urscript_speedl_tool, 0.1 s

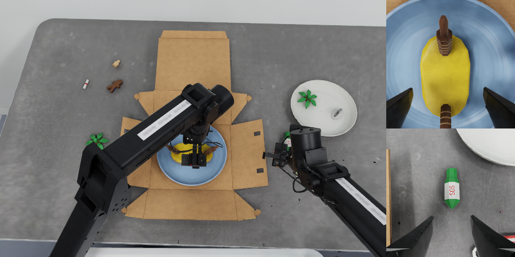R 269 791 320, 9 82 56, 99 0 -17, 40. L 4 791 339, -7 100 2, 2 -2 100, 77. Camera 848, 0 89 45, 100 0 0

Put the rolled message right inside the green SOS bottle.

speedl(in_tool([0.000, 0.000, 0.000, 0.00, 0.00, 0.00]), a=5) # right
rq_move(138) # right
speedl(in_tool([0.123, 0.061, -0.081, -0.06, -0.15, -0.43]), a=5) # left
rq_move(28) # left
